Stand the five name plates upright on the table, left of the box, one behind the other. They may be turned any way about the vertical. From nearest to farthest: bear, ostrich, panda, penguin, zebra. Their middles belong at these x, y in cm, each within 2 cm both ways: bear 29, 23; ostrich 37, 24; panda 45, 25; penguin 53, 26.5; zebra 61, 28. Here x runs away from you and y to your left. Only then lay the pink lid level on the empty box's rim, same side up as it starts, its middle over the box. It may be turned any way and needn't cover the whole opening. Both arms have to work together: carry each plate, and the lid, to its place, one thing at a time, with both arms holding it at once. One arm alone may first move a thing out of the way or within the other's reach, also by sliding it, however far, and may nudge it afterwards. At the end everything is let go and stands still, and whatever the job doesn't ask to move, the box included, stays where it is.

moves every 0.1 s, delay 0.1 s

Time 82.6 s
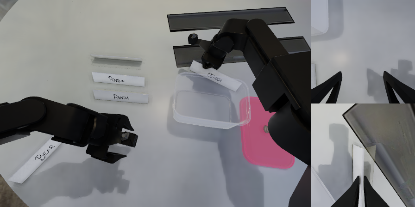C567 R550632344490599508547498588007e572562272 L483616268553585493476506403069e391547248

R499498497
R500496498
R499493498
R498490499
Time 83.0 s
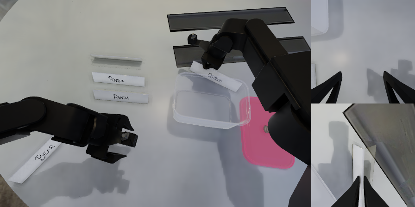C567 R550631343492599506547498588007e572562272 L483616268553585493476506403069e391547248

R499487500
R500484502
R501483503
R501483504
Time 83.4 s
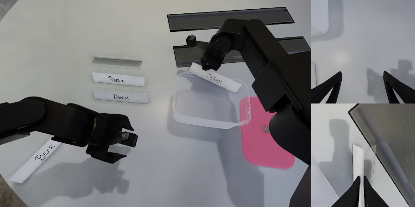C567 R549631342493600504546500589007e572562272 L483616268553585493476506403069e391547248

R501484505503501502495
R502485505502501502495
R502486504
R501486505502501502495
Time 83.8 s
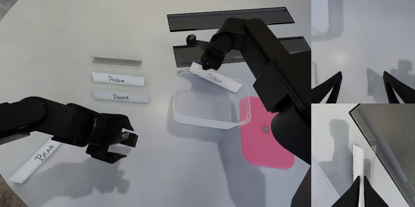C567 R549630342493600504546499589007e573562271 L483616268553585493476506403069e391547248

R501487505502501502495
R500489503
R501495502
R502499500
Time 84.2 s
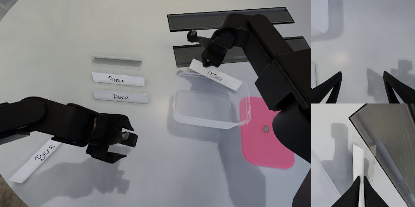C567 R549627343491599506546499589007e573560271 L483616268553585493476506403069e391547248

hold
hold
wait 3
R507499499
R515497498500502500495
